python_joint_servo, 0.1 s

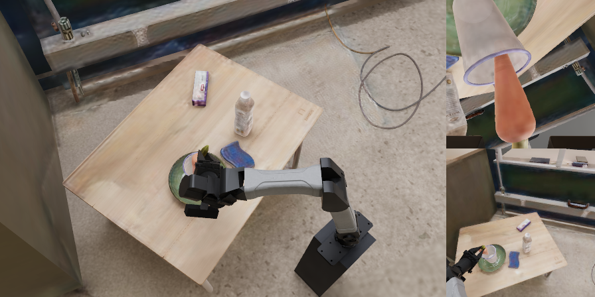R joints 47 111 102 -50 49 -98, 423 221 243, 77 -28 -57, 55 73 40, 14. Camera -65 576 1311, 37 -33 -87, -66 -75 0
arm.servo_j([0.815, 1.946, 1.782, -0.881, 0.851, -1.719])
arm.gripper.move(0.014)

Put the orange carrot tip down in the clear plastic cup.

arm.servo_j([0.811, 2.011, 1.784, -0.896, 0.858, -1.732])
arm.gripper.move(0.000)
